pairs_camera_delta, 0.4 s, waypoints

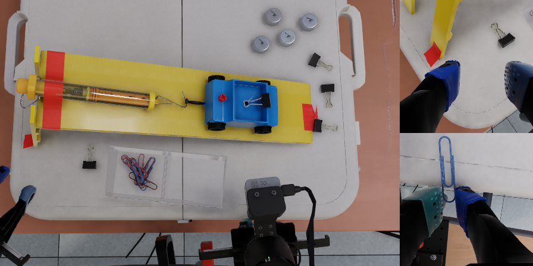R 81 133 614, -2 -21 98, 99 -11 -1, 9. L -239 66 547, 43 -49 76, 82 56 -11, 37. Camera 638, -2 -16 -99

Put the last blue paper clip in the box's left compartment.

R: position x=-1 y=+0 z=-5 rotation rx=-0.5 ry=+0.1 rz=+0.0 grip=-3 | L: position x=+0 y=+0 z=+0
